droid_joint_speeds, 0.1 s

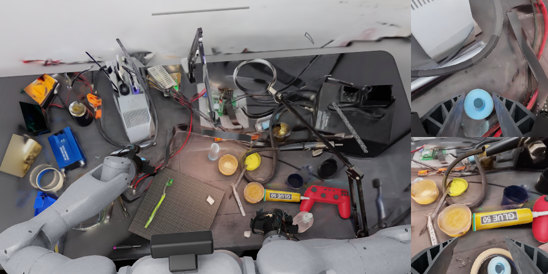R joints -48 -9 -33 -138 64 -31 -71, 221 -264 103, 71 -16 -69, -21 -98 0, 55. L joints 55 -40 -22 -97 -81 36 30, 442 161 33, 47 -17 -87, -34 -94 0, 34. Camera -28 -36 1335, 39 -3 -92, -8 -100 0

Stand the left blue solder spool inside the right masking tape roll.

[0.26, 0.23, 0.20, -0.10, 0.91, 0.04, 1.02, 0.28, -0.02, 0.19, -0.11, -0.39, -0.29, 0.19, 0.30, 1.00]
